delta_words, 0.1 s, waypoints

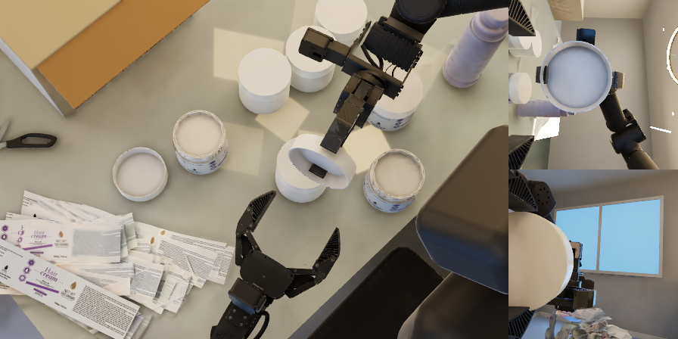R 93 926 313, -50 -7 -86, -8 100 -4, 100. L 87 974 279, 52 -10 85, 85 -1 -53, 108. Camera 1214, 0 95 32, 100 0 0

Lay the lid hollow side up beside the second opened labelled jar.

R left 15 up 7 near 6 tipnear 7 cw 1 tipleft 2 close 41 L left 23 up 27 near 7 tipaway 2 tipright 1 open 1
